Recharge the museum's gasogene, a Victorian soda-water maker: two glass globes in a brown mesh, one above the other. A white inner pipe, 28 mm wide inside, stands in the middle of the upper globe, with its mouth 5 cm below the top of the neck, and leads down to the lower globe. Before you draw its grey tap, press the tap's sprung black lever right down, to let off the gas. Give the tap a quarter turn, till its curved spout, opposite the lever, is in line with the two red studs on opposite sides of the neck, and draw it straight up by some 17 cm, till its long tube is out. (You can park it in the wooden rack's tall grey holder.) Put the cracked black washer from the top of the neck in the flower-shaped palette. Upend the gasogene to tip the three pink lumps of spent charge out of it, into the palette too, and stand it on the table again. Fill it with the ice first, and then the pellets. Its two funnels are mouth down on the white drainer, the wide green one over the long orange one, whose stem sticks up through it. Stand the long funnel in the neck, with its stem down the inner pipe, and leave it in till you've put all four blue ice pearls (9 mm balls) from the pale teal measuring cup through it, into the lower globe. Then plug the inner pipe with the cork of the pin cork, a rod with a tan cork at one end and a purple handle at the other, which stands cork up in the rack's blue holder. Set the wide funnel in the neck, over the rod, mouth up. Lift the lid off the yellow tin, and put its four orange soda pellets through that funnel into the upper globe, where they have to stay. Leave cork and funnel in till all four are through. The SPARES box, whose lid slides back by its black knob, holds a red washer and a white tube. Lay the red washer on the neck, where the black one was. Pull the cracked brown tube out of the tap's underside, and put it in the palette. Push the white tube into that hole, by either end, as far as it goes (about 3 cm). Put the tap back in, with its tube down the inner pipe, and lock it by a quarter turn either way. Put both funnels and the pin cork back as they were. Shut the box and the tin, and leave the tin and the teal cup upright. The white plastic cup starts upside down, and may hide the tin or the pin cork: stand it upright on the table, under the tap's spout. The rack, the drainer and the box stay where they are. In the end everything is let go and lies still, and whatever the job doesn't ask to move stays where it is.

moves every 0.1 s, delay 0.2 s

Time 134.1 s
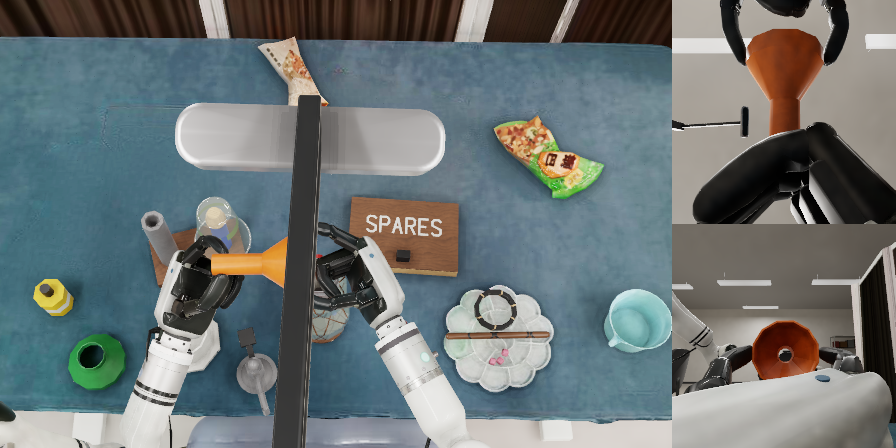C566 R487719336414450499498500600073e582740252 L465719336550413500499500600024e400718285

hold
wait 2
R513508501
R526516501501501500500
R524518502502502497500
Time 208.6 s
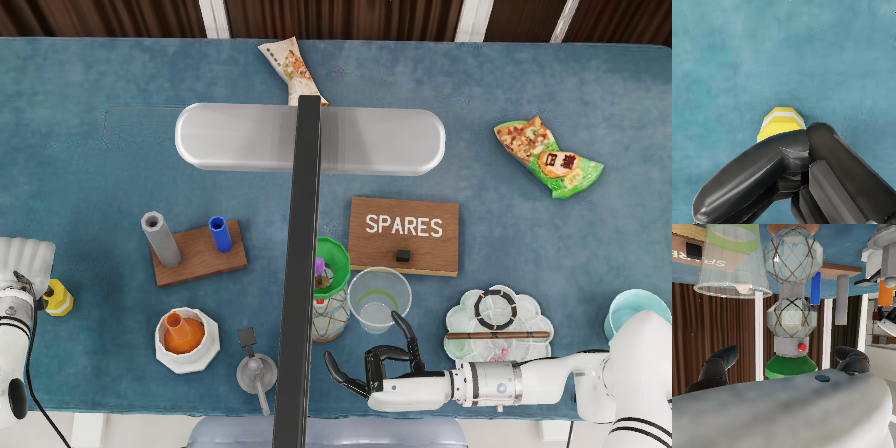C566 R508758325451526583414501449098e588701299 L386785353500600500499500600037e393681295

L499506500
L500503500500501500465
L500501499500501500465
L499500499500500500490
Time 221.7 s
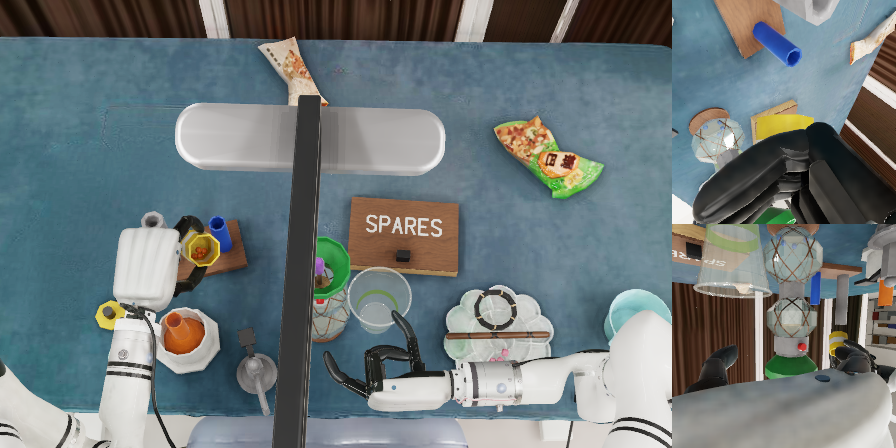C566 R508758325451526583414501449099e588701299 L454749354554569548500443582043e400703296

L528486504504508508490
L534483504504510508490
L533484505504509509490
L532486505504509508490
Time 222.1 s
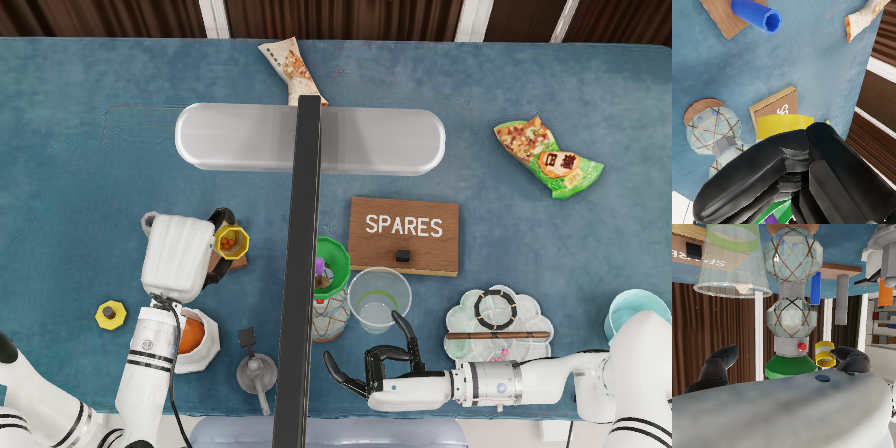C566 R508758325451526583414501449099e588701299 L464744355552572546514440579043e404700300

L529488504503509507490
L517492503502505505490
L514493503502504503490e503494503
L515495503502504504490e503494503
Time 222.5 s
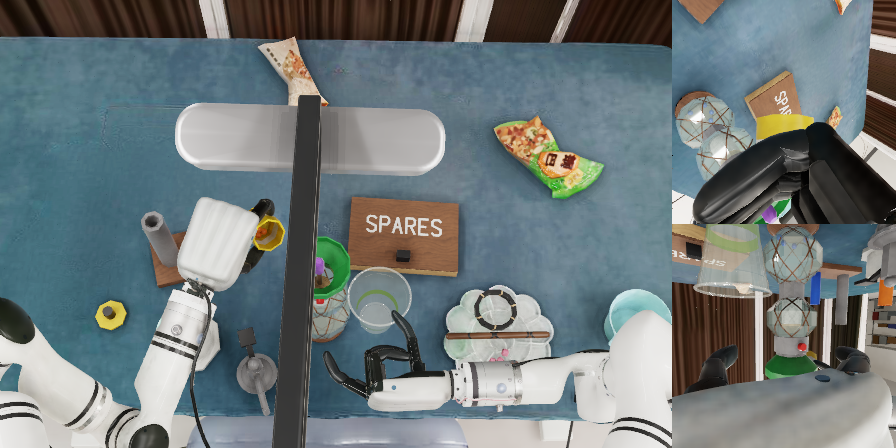C566 R508758325451526583414501449099e588701299 L476739356549576544529439573043e410694305

L515494503502505504490
L512495503502504503490
L508496503502503502490
L508496502501502502490
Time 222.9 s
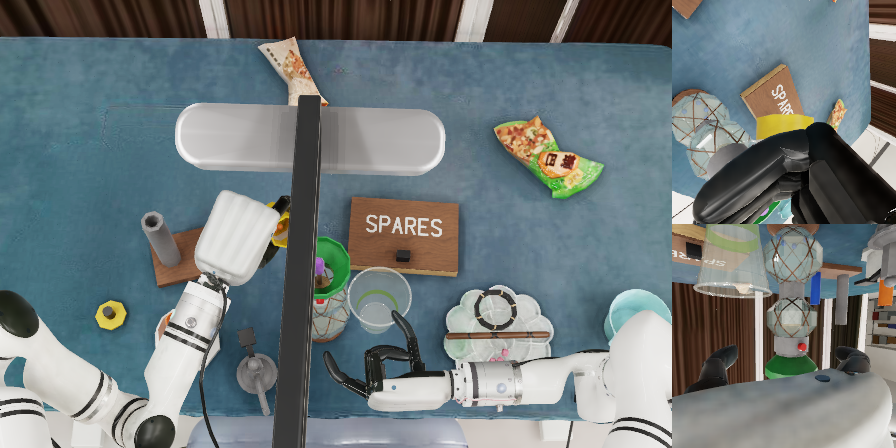C566 R508758325451526583414501449099e588701299 L481737357548577543537439570043e411692306

L508496502501502502490
L508496502501502502490
L507497502501502502490
L506497502
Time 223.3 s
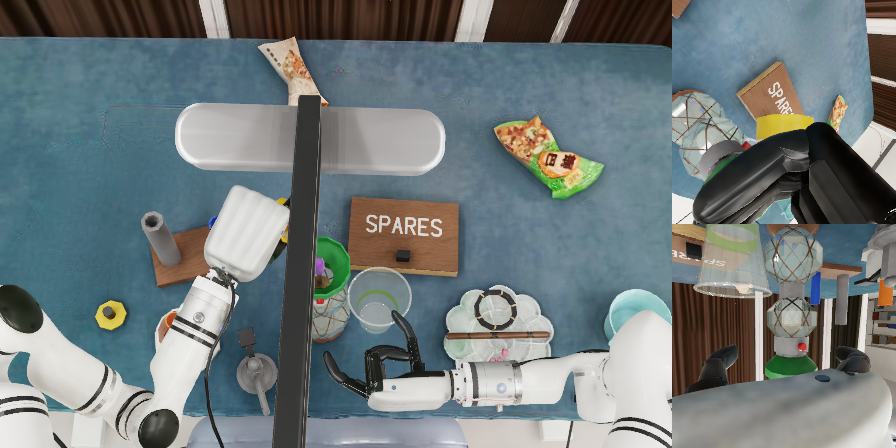C566 R508758325451526583414501449099e588701299 L484736357547578542540439568043e413690307

L503498501
hold
hold
hold
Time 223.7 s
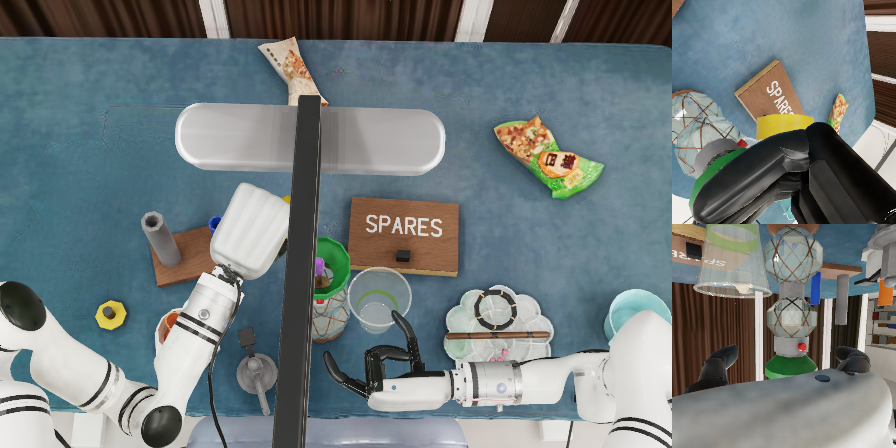C566 R508758325451526583414501449099e588701299 L486736358546578542542439567043e414690308

L501499499507502503490
L502498497514502506490
L503500495516501508490
L504501494515501509490
L504502494515501509490
L505502494516501509490
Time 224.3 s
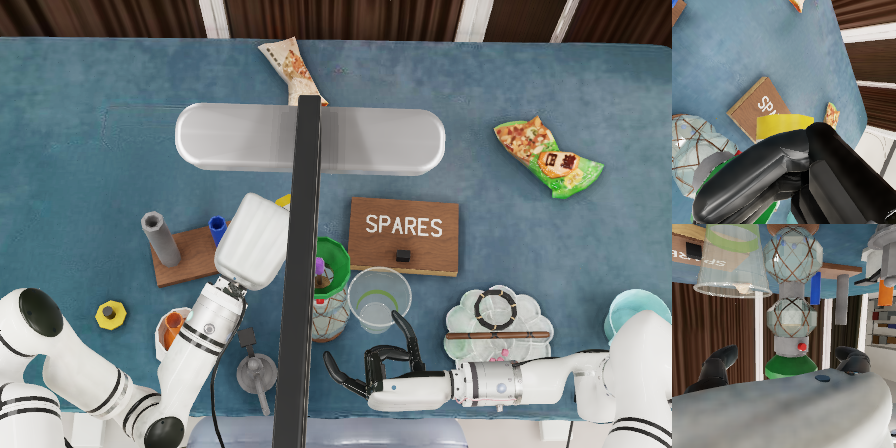C566 R508758325451526583414501449099e588701299 L486735357539573556550432554043e417695308

L505502495513501507490
L504502496510501506490
L502501497510500506490
L503501497510500505490e501514495
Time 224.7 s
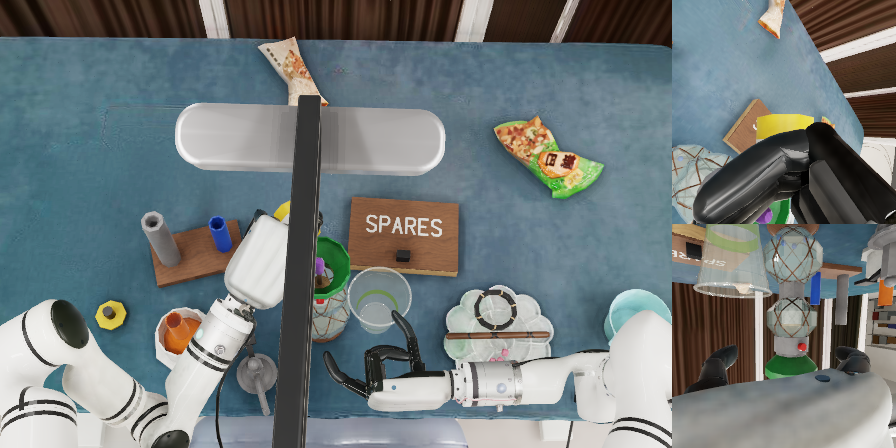C566 R508758325451526583414501449099e588701299 L487736355531564570559429539043e421701307

L503501497509501505490e499513494
L501502497508500505490
L501500497509500506490
L502499497509500505490
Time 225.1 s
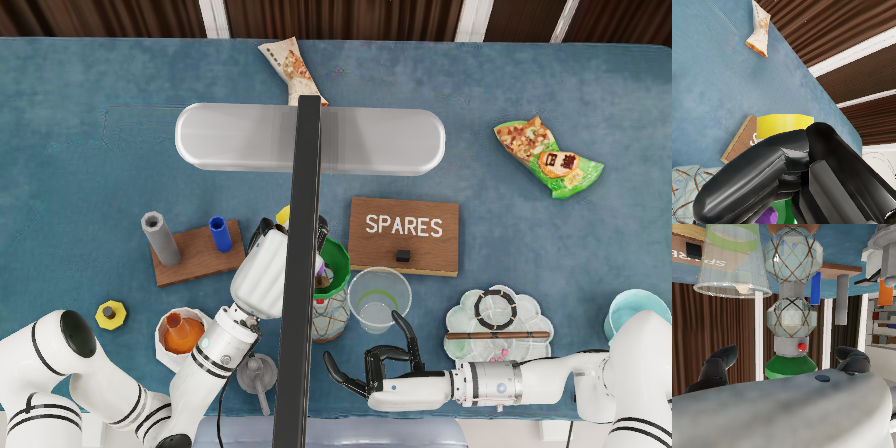C566 R508758325451526583414501449099e588701299 L488736355526556579564429529043e422705306

L502498497509500505490
L503499496509501505490e498509495
L503499497510501506490e496509495
L501500498509500506490
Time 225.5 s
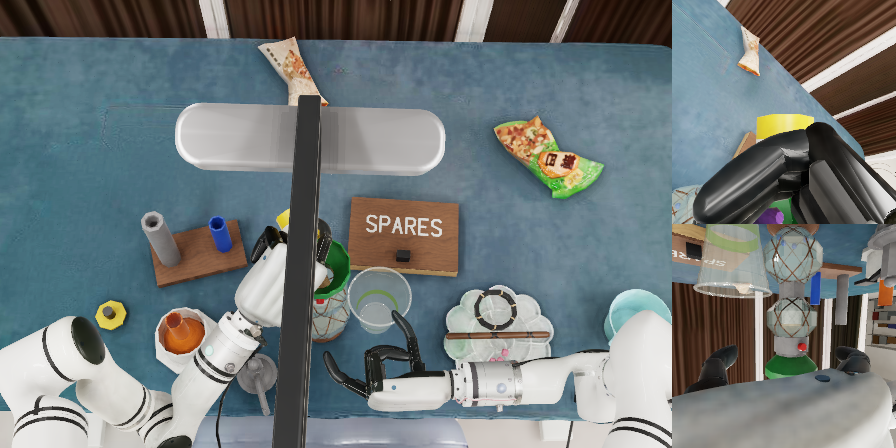C566 R508758325451526583414501449099e588701299 L488735354522546586570431519043e424708305

L502500497509500505490
L502500497509500506490
L501500496509500506490
L501499497509501505490
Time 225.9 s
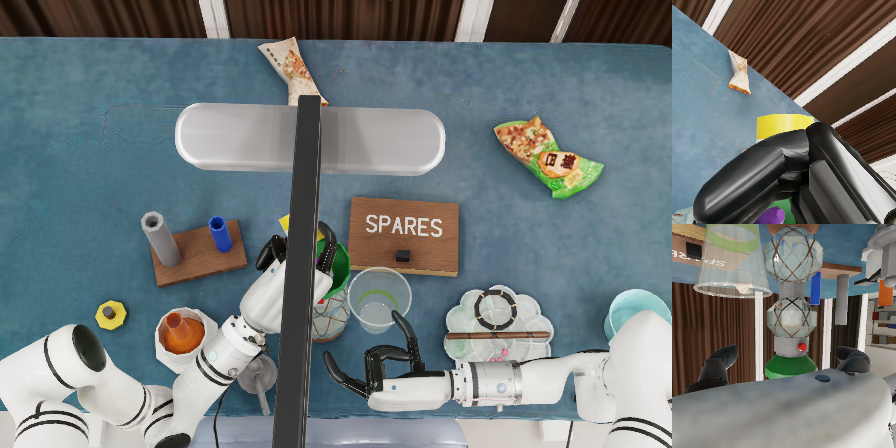C566 R508758325451526583414501449099e588701299 L489735353518536592576436510043e423711303

L502499497509501505490
L502500497510500506490e497507495
L502500497505500503490e495506495
L500502499
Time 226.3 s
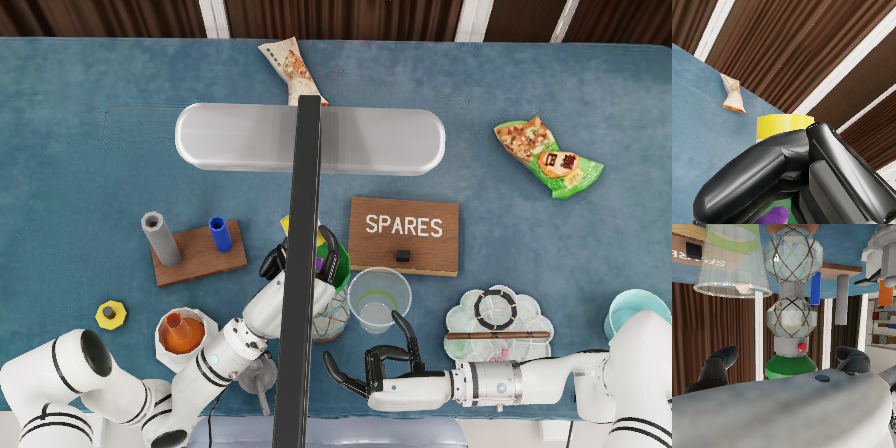C566 R508758325451526583414501449099e588701299 L490734352516524596581441501043e424713303

hold
hold
hold
hold
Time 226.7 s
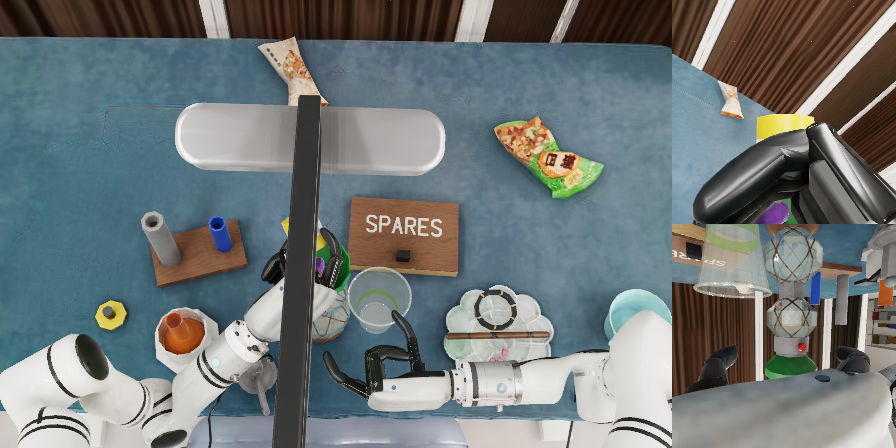C566 R508758325451526583414501449099e588701299 L490735351516522596582442500043e423714302

L499501502493500496490
L498501503486500491490
L496501505484500490490
L496501505484500490490
L496502505484499490490
L496502504483499490490
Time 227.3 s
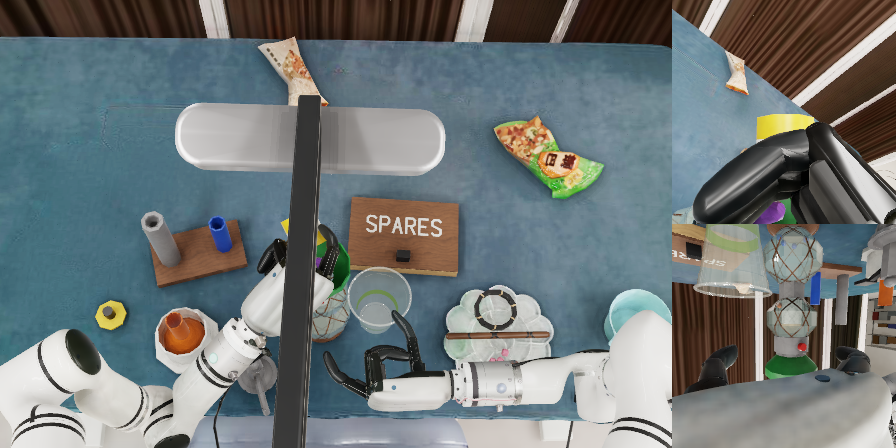C566 R508758325451526583414501449099e588701299 L489735352520538590575434511043e421712302

L496502504483499490490
L496501505484499490490
L496499505484500490490
L496497505483500490490
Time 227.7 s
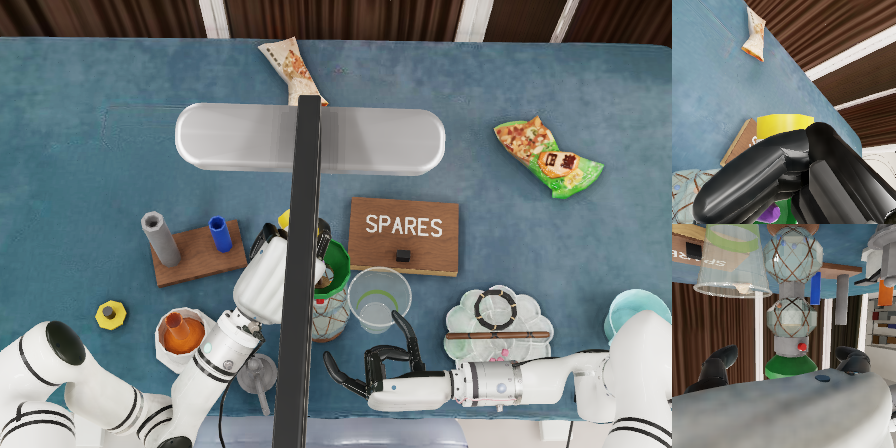C566 R508758325451526583414501449099e588701299 L488736354527556579564429528043e418708303

L495497505483499490490
L496498505484499490490
L494499507485498490490
L492499508486497490490
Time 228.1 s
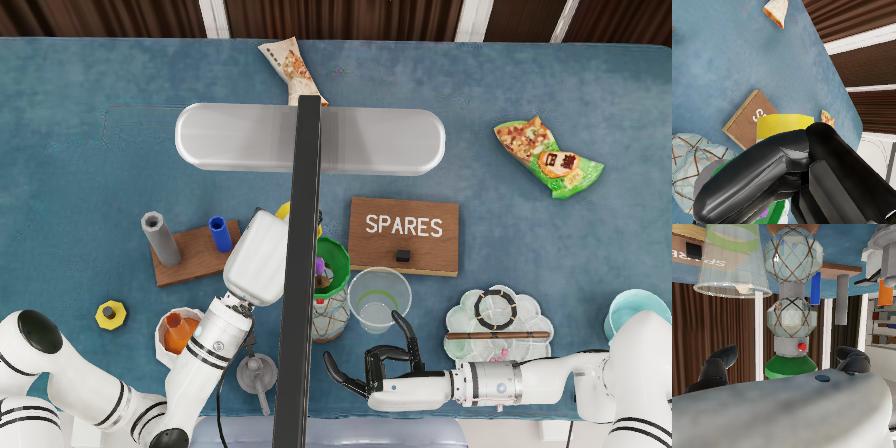C566 R508758325451526583414501449099e588701299 L487736356537569563553429546043e414702304

L483503508489492489490
L476506508491487489490
L470511503492486488490
L468512498493488488490
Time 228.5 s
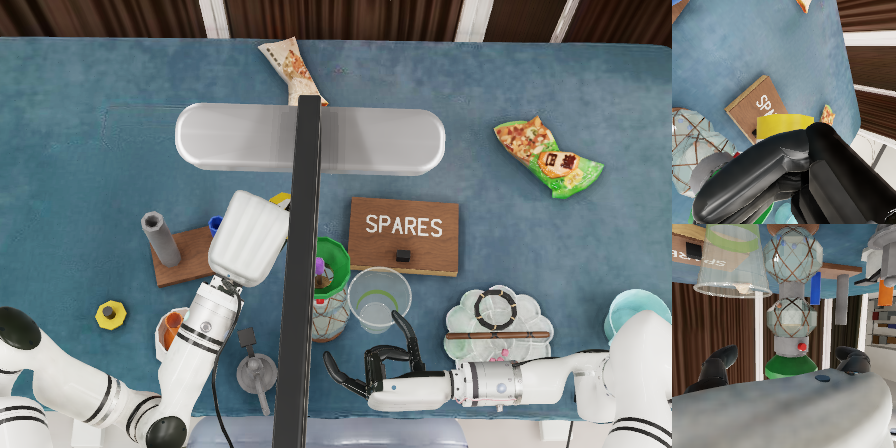C566 R508758325451526583414501449099e588701299 L483736359543573553538432563043e410700303

L474511498495491492490
L475511497496492493490
L472514495496492492490
L467516494495491492490
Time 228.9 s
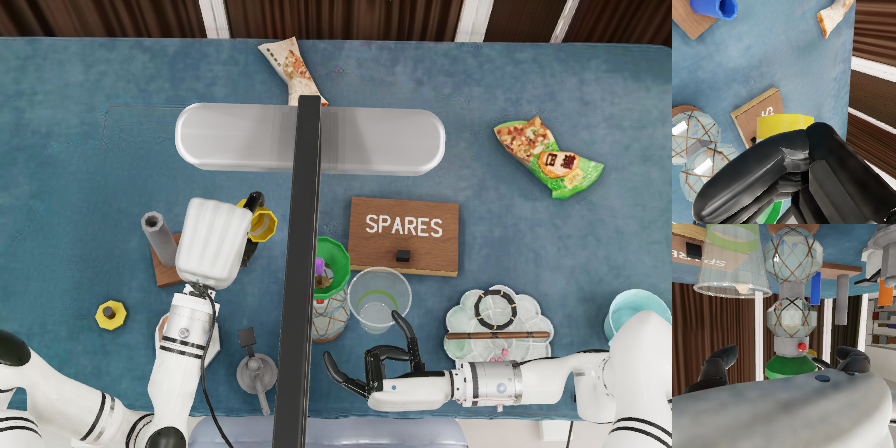C566 R508758325451526583414501449099e588701299 L471740359545572553518434573043e406706299

L468517494495491492490
L468517493496491492490e486512480
L468518493496492492490e486511479
L478513495497495494490
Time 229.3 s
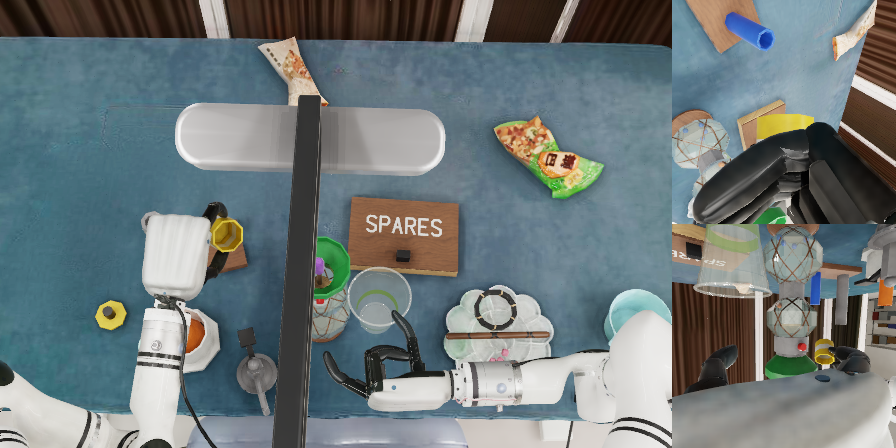C566 R508758325451526583414501449099e588701299 L459746357547570554501438579043e401710293

L478513496497495495490
L473516495497494494490
L466520494496492494490
L477514496497494496490
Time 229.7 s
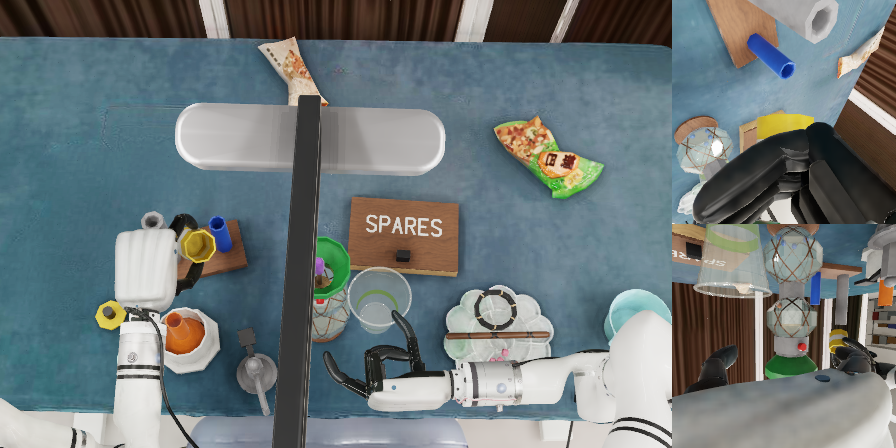C566 R508758325451526583414501449099e588701299 L449752355550567555488442581043e396713287

L477514496497495495490
L473517496497495493490
L466520495496493494490
L477514497497495496490
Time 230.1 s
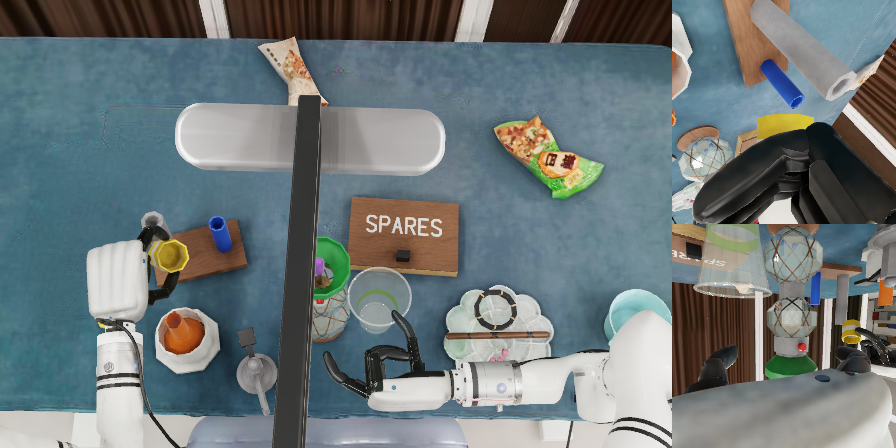C566 R508758325451526583414501449099e588701299 L438758354552565556476448582043e393714281

L478514497497495495490
L473517497497494493490
L466520497496493493490
L477513498497496496490
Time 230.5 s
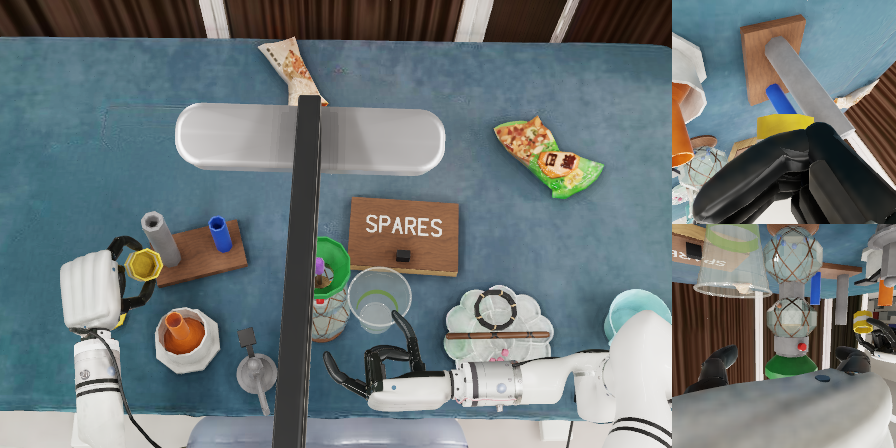C566 R508758325451526583414501449099e588701299 L428764353553562557465454582043e390714277

L476513498497496496490
L472516498497495493490
L465520497496493493490
L477514498497495495490
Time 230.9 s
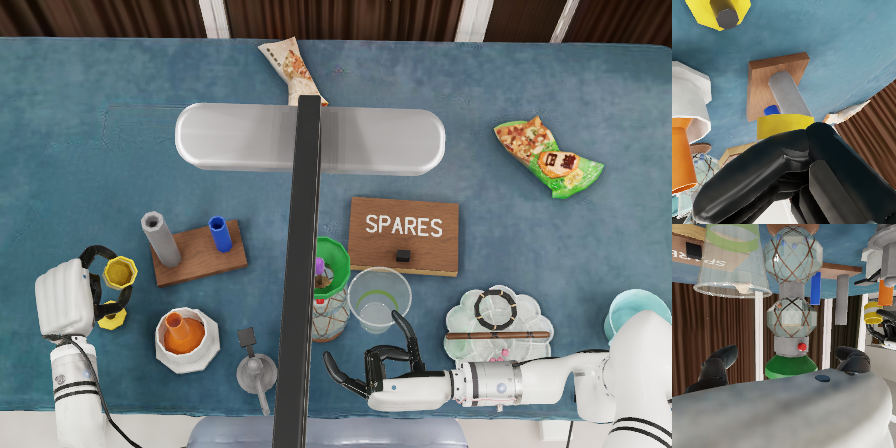C566 R508758325451526583414501449099e588701299 L418771352555560558456462581043e387714273

L477513499497496495490
L473516500497495492490
L465519498496493493490
L477513498497496495490
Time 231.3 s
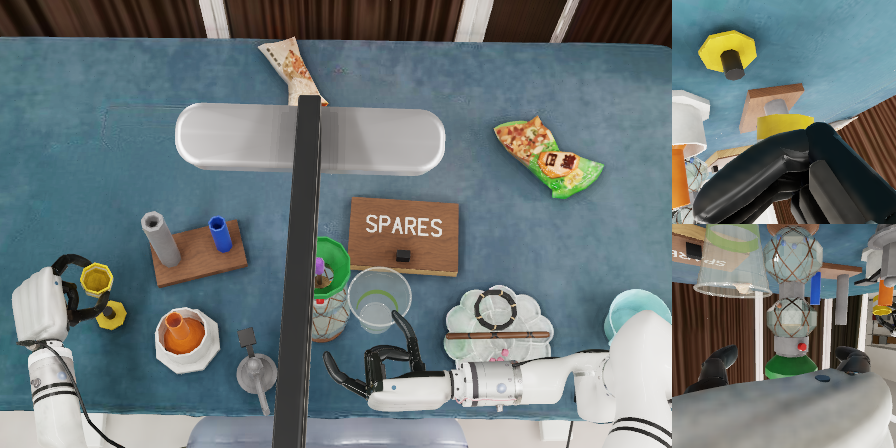C566 R508758325451526583414501449099e588701299 L407777352557557560447470579043e386713270

L478513499497496494490
L477514500497495492490
L476515499496495493490
L482512499497496495490
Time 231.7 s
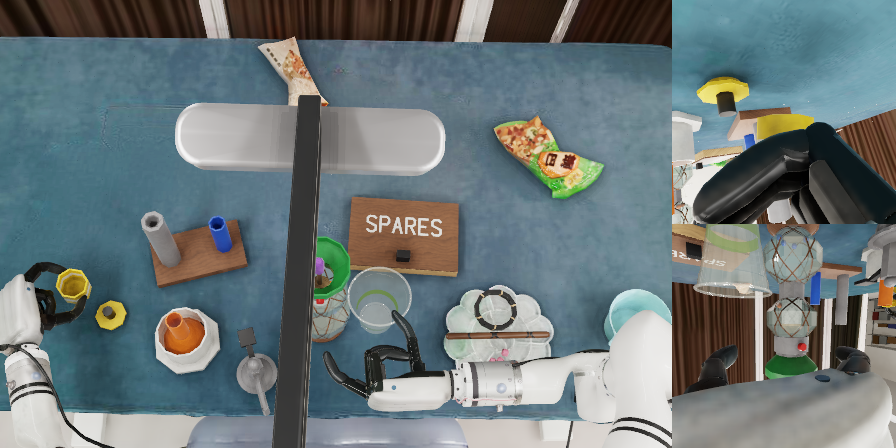C566 R508758325451526583414501449099e588701299 L397783352558553561438480576043e384712268

L487507499498498497490
L491507499498498496490
L492508500497497495490
L493508500497497495490
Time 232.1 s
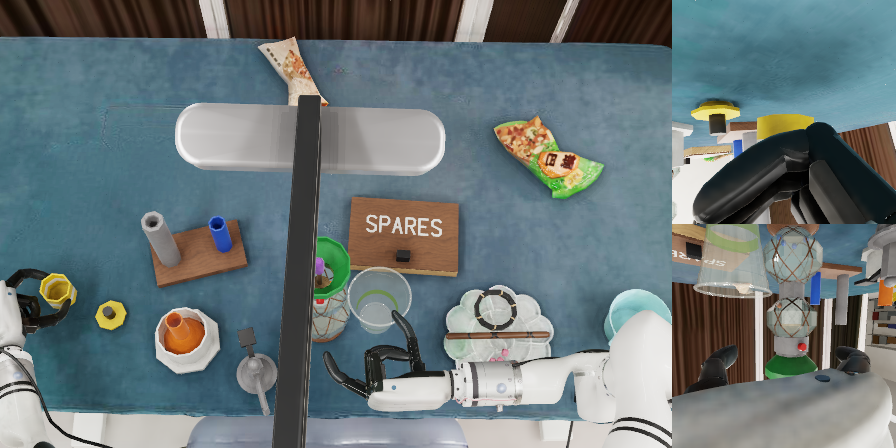C566 R508758325451526583414501449099e588701299 L390787352559551562434488574043e384711268

L494505500498498496490
L495504500499498496490
L495505501499498496490
L495506500498498497490
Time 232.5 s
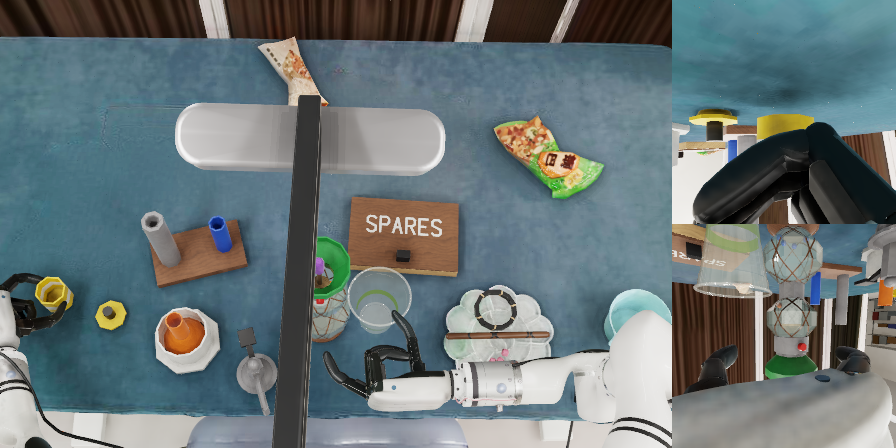C566 R508758325451526583414501449099e588701299 L388790352561549562430495572043e383711268

L496505500498498497490
L498502501
hold
hold
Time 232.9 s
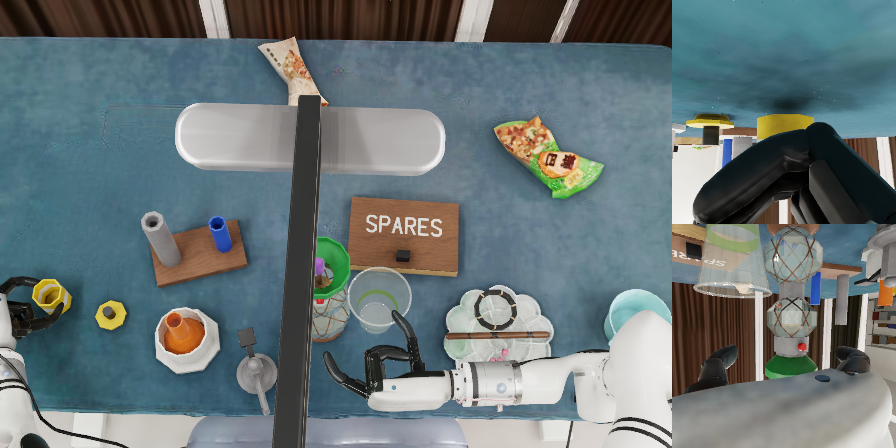C566 R508758325451526583414501449099e588701299 L386792351561548563428500570043e383711268

hold
L500502501500500501490
L500505500
L502507500500500502490
L502508500
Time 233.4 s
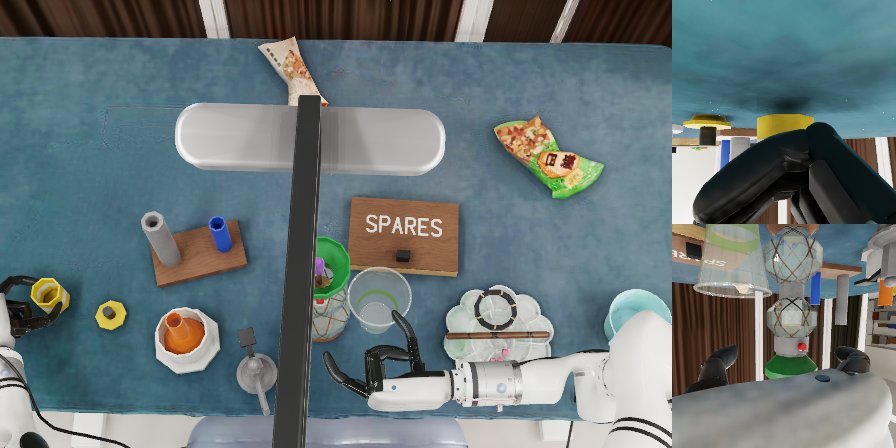C566 R508758325451526583414501449099e588701299 L386793352561548563428499570043e383711268

L502505500
L502503499
L503501499
L502501499
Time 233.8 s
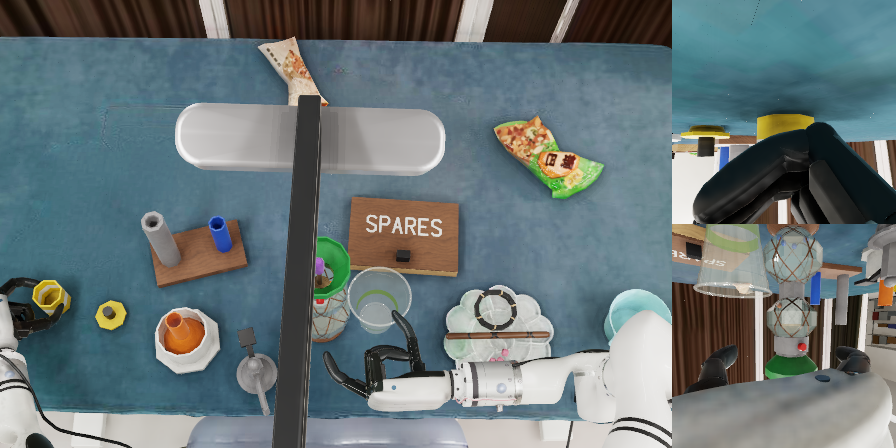C566 R508758325451526583414501449099e588701299 L386795352560549563428498569043e385713268

hold
hold
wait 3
L500500500500500501526
L500500500500500501526
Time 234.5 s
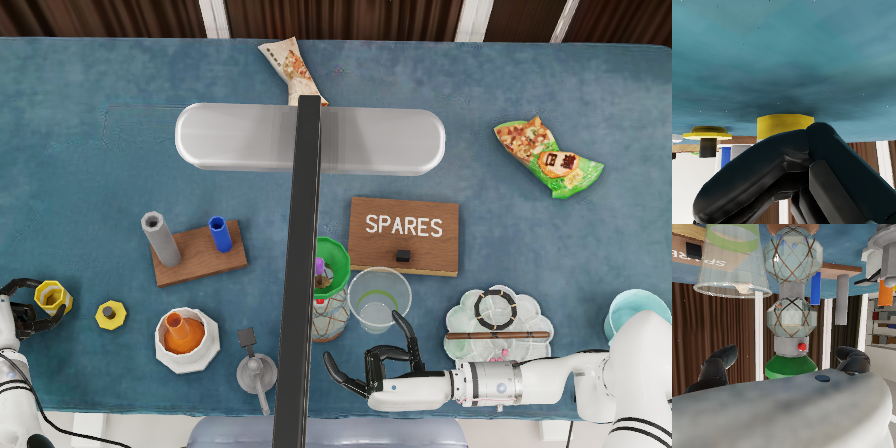C566 R508758325451526583414501449100e588701299 L386795352560549563428498570043e385713268

L500500500500500500513
L500501500500500500505
hold
hold
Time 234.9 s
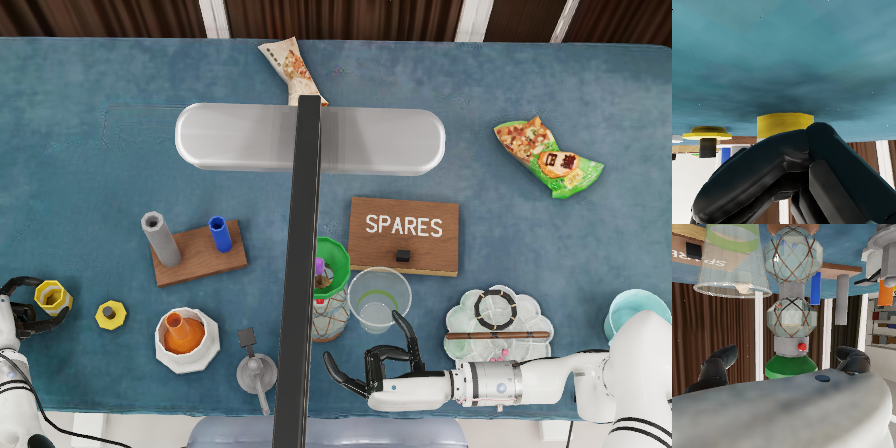C566 R508758325451526583414501449100e588701299 L386795352560550563428497570056e385713268

hold
L492492491
L483485481
L479486483
L490487479500504504496
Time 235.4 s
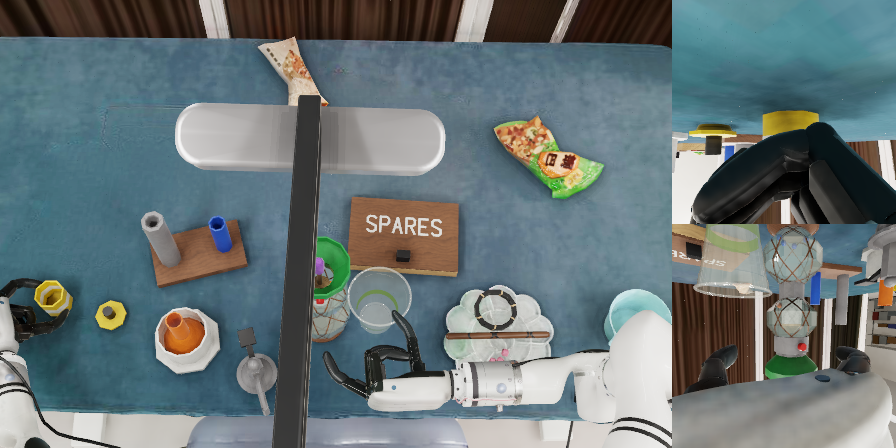C566 R508758325451526583414501449100e588701299 L385793349560549563429498570057e384712267

L502486471499509505500
L499488473499507505500
L511489484499506505492
L527490491498506505492
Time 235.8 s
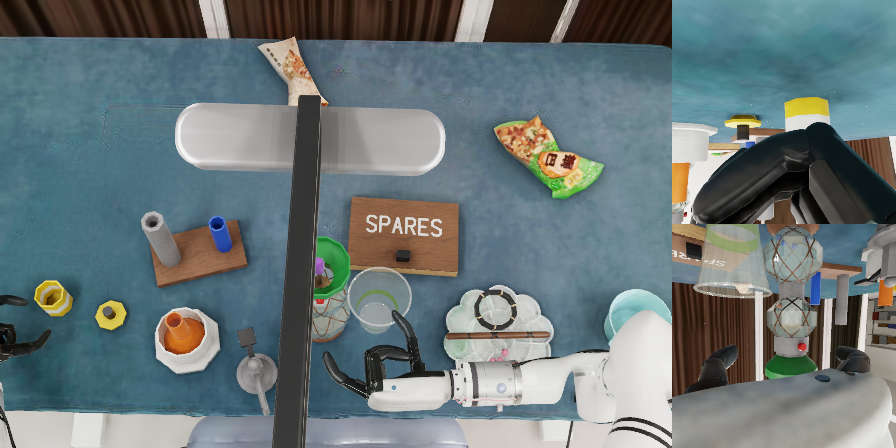C566 R508758325451526583414501449100e588701299 L383788340562553558434496575057e379705261

L530491493498506503500
L527496503498505503490
L527500511497505504489
L528501513497504503500
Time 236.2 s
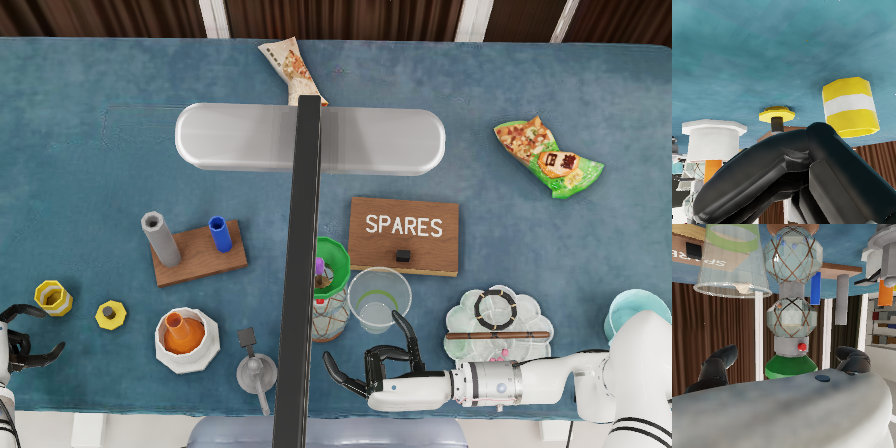C566 R508758325451526583414501449100e588701299 L392786335563559550441494581048e377702261

L518500509498502502500
L510504509498501501500
L506508509496502502500
L507509508496502502500
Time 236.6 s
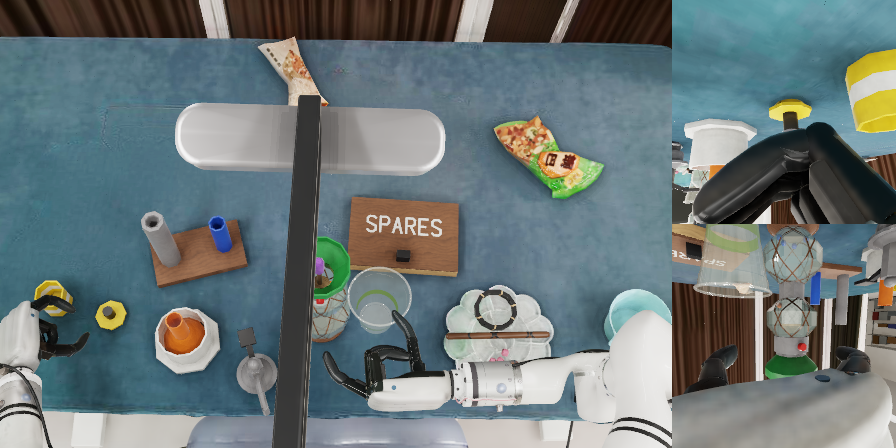C566 R508758325451526583414501449100e588701299 L401787339563564544446495584040e379703266

L505507507497501501500
L504506506498501501500
L504505505498501501500
L504505505498501501500
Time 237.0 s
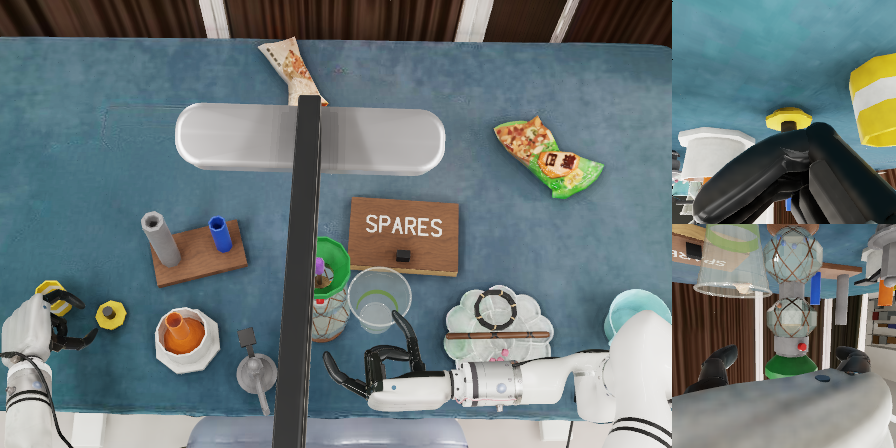C566 R508758325451526583414501449100e588701299 L403790342562568539448498586040e380703270

L503505505498501501500
L503505505498501501500
L502503503
L501501502
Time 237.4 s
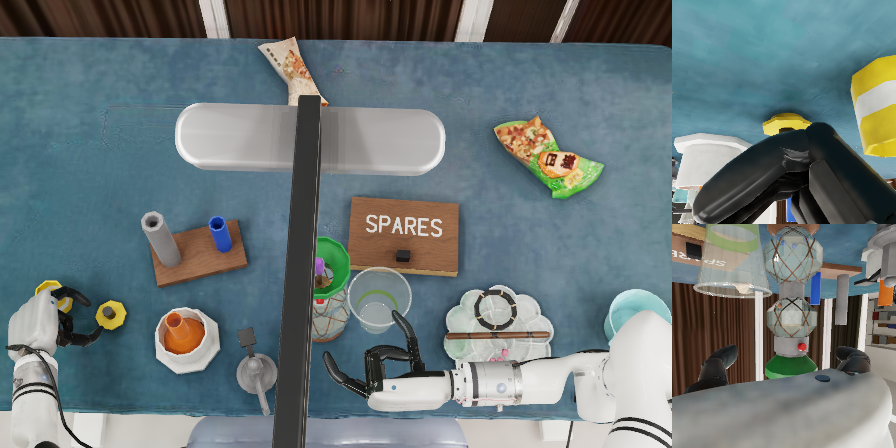C566 R508758325451526583414501449100e588701299 L404792343561570536450499586039e381703272

hold
hold
hold
L504504503
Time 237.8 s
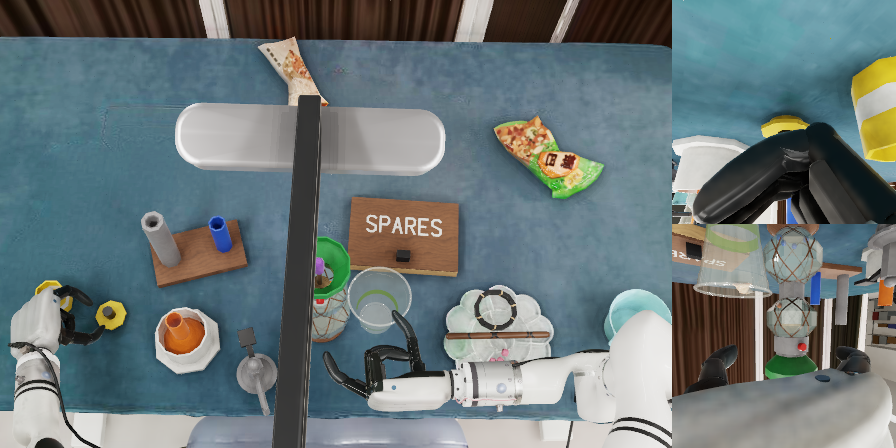C566 R508758325451526583414501449100e588701299 L405793344561571535450500587039e382704273

L506507505
L508508505
L505506504
L505505503
L504504503
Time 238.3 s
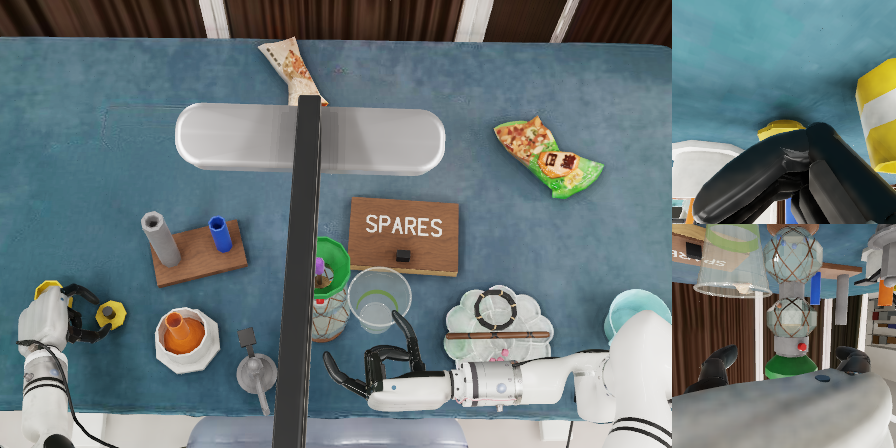C566 R508758325451526583414501449100e588701299 L407795345561571536450500587039e383706274

L505505503
L504505503
L504504503
L502502502500500500462
